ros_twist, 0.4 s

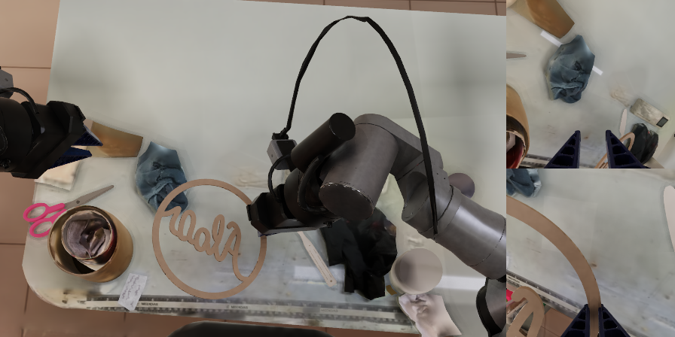R 312 -29 102, -8 42 -90, 21 -88 -43, 9. L 395 226 227, 28 -35 -89, 57 -69 45, 22. Camera 134 -23 1035, 29 2 -96, 6 -100 0

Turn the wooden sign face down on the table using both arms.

right_twist: {linear: {x: -0.033, y: -0.044, z: -0.154}, angular: {x: -0.83, y: -0.18, z: 0.06}}
right_gripper: {position: 0.000}
left_twist: {linear: {x: 0.000, y: 0.138, z: -0.122}, angular: {x: 0.55, y: 0.43, z: 0.75}}
left_gripper: {position: 0.022}
